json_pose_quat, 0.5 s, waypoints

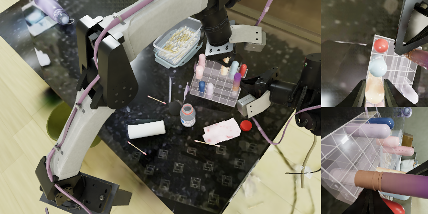R 395 -63 67, 40 83 -39, 19 34 92, 0. L 431 -14 110, 3 -34 -94, -100 -8 -1, 19. Camera 52 -1 554, 39 26 -88, 28 -95 -15
{"right": {"position": [0.395, -0.063, 0.067], "rotation": [0.113, 0.196, 0.810, 0.542], "gripper": 0.000}, "left": {"position": [0.431, -0.014, 0.110], "rotation": [0.114, 0.723, -0.669, 0.129], "gripper": 0.019}}

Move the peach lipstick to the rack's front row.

{"right": {"position": [0.387, -0.072, 0.042], "rotation": [0.088, 0.233, 0.822, 0.512]}, "left": {"position": [0.430, -0.011, 0.135], "rotation": [0.102, 0.719, -0.671, 0.148], "gripper": 0.006}}
